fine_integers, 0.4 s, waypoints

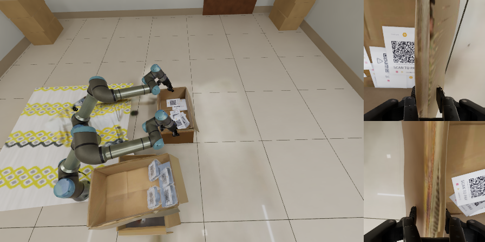R 798 121 147, 34 -1 -94, 3 100 0, 44. L 803 611 153, 42 1 -91, -2 100 0, 33. Camera 781 -407 1227, 5 51 -86, 99 -13 -2
79831,12102,14715,428,27935,-52,4382,80289,61118,15314,-294,27051,46,3303

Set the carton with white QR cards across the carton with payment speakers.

79894,12074,19048,442,27913,6,322,80255,61205,19485,-302,27050,19,0
